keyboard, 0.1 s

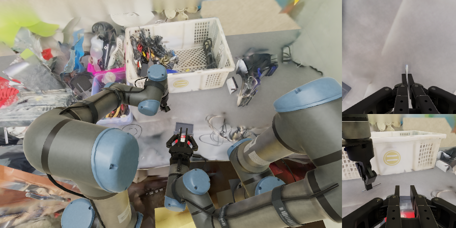R 39 819 291, 13 28 95, 99 -1 -13, 20. L -64 930 460, 0 100 -1, -53 1 85, 4. Camera 952, -2 91 42, 100 2 0

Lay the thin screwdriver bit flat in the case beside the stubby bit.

R> x19 L> d6 r5 s6 k1 e3 j1 x4
